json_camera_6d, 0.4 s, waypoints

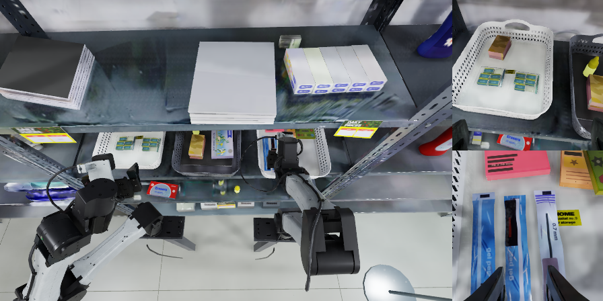R 207 8 898, 8 -30 95, 100 5 -6, 31. L -305 54 654, -8 -58 81, 99 -13 1, 89. Camera 1241, -2 -46 -89
{"right": {"position": [0.207, 0.008, 0.898], "rotation": [0.027, -0.954, -0.299, 0.997, 0.048, -0.065], "gripper": 0.031}, "left": {"position": [-0.305, 0.054, 0.654], "rotation": [-0.104, -0.802, -0.588, 0.991, -0.132, 0.006], "gripper": 0.089}}

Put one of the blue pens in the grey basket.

{"right": {"position": [0.200, 0.008, 0.908], "rotation": [0.027, -0.963, -0.270, 0.998, 0.039, -0.042], "gripper": 0.031}, "left": {"position": [-0.305, 0.054, 0.654], "rotation": [-0.105, -0.802, -0.588, 0.991, -0.133, 0.004], "gripper": 0.089}}
